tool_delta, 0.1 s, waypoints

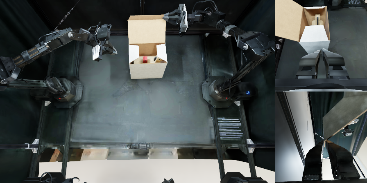R 137 721 628, -100 0 -2, 2 -3 -100, 2. L -115 742 441, 74 67 2, 0 2 -100, 0. Camera 1022, 0 95 30, 100 0 0

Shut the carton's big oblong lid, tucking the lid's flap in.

R472557500499500429498 L500500499500501500500
